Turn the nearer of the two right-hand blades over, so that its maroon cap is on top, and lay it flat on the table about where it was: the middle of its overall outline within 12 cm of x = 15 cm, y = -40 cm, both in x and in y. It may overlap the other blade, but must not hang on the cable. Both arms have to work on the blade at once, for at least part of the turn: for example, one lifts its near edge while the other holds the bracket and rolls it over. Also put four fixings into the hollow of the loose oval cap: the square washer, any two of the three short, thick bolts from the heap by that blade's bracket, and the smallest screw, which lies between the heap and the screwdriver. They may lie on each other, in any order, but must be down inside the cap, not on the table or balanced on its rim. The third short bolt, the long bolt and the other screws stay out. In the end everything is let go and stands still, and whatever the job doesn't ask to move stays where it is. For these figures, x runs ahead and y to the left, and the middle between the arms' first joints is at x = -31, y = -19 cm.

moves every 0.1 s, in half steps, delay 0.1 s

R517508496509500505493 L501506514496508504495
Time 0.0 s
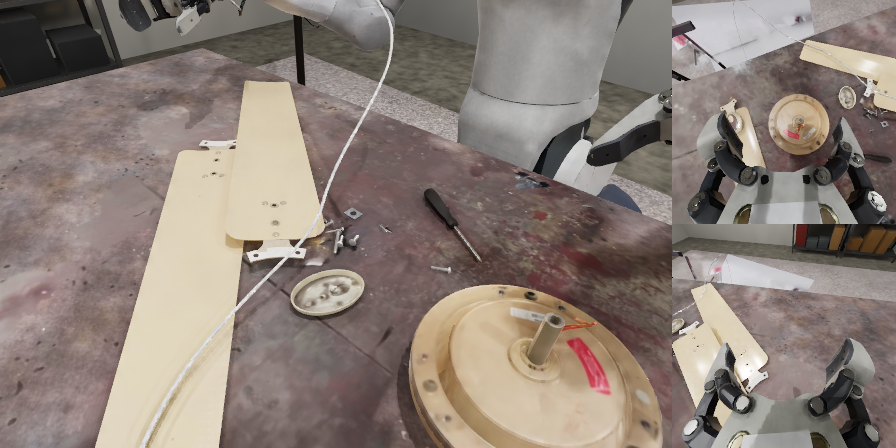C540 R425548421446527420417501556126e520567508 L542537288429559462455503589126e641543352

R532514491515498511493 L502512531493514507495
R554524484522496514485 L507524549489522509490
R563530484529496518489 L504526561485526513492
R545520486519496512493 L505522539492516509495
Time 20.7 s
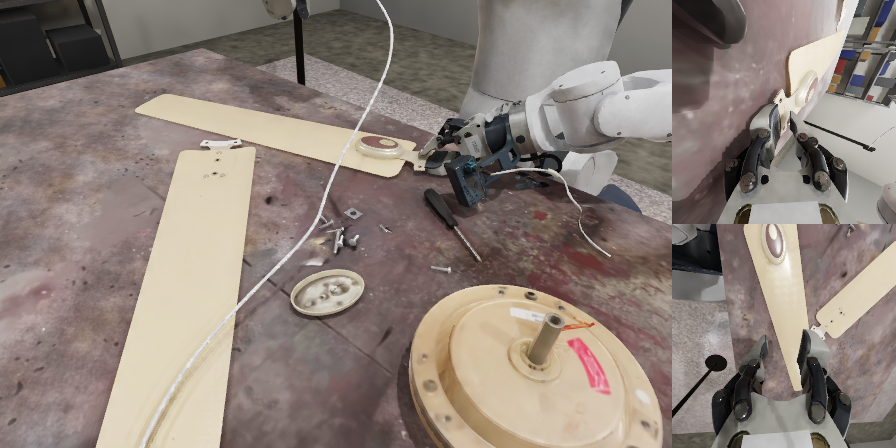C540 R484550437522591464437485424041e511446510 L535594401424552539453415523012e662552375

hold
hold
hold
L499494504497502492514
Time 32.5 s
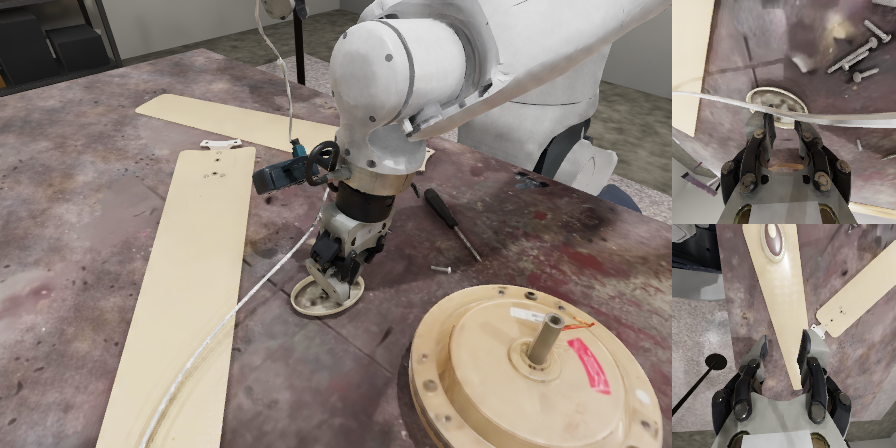C540 R483550437522591464437485424041e512445509 L499594330479598497571517568026e583504350

hold
hold
L506480508501500499500
L509460517501500496500
L517462537503502494496
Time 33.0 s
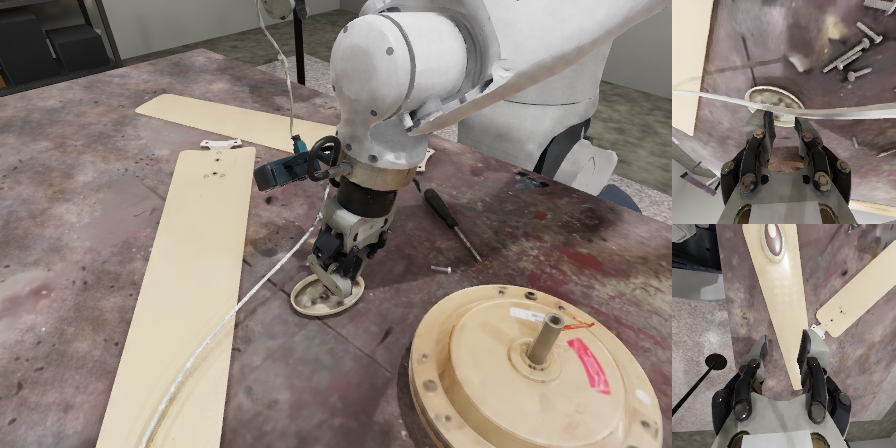C540 R483550437522591464437485424041e512445509 L500592332481598497571516568026e584503349

L527476557505504494500
L528488555505504494500
L528490555504502493493
L531494561504502493493
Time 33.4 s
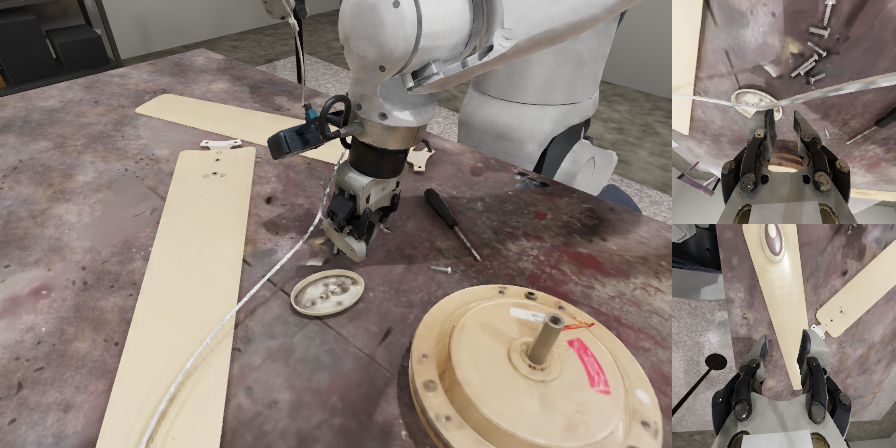C540 R483550437522591464437485424041e512445509 L505587341485599500572511568022e588498345

L531496561504504493495
L530500554504504493494
L527502548503504494494
L525504541503502494500
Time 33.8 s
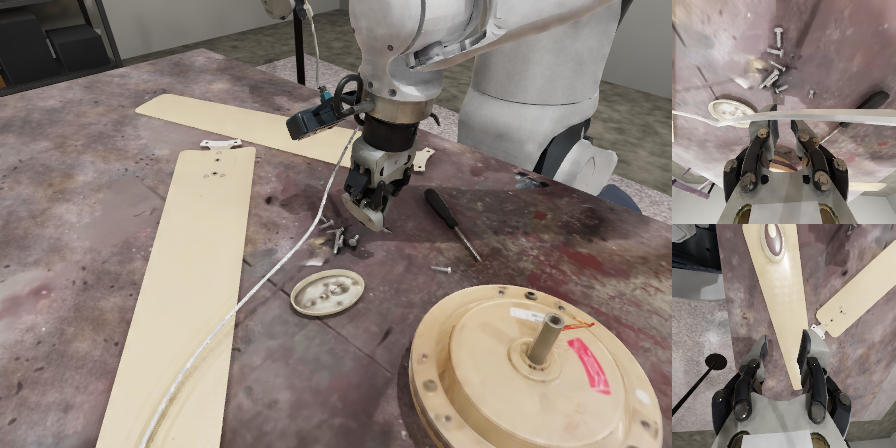C540 R483550437522591464437485424041e512445509 L510587352490599503574506567014e590496344

L520504534
L512502522
L509508514503502497500
L507514507
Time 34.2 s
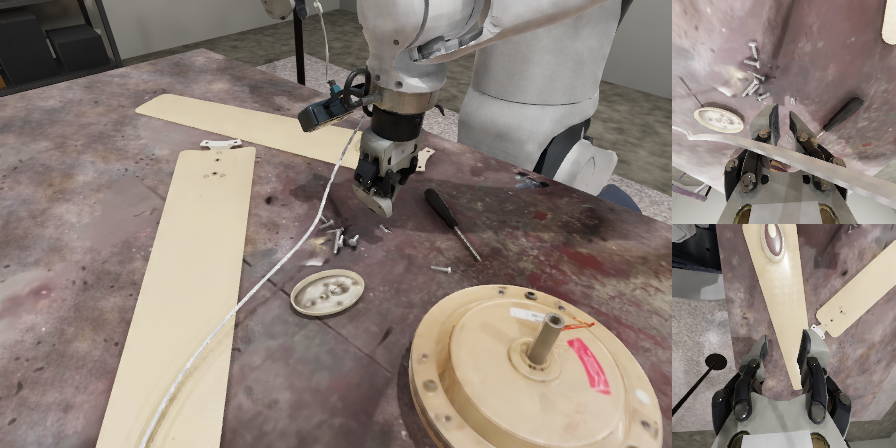C540 R483550437522591464437485424041e512445509 L513587358492600504574503567012e591496343

L507518507
L506516508
L505514510500502497500
L505514510
